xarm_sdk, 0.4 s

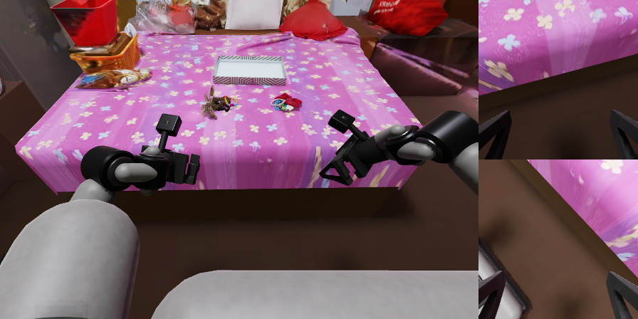R 468 -173 118, 39 45 -80, 76 -65 0, 89. L 468 211 119, 70 -17 -69, -25 -97 -1, 89. Base. Camera 63 59 556, 69 1 -72, 0 -100 -1
right.set_servo_cartesian([468.1, -172.8, 117.8, -180.0, -36.6, 49.5])
right.set_gripper_position(842)
left.set_servo_cartesian([468.0, 210.6, 119.4, -179.3, -46.0, -14.8])
left.set_gripper_position(841)
base.move(0.0, 0.0, 0.0)

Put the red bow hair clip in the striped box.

right.set_servo_cartesian([468.2, -172.8, 117.9, -180.0, -36.6, 49.5])
right.set_gripper_position(841)
left.set_servo_cartesian([467.7, 210.8, 119.4, -179.4, -46.0, -14.6])
base.move(20.1, -2.0, 0.1)
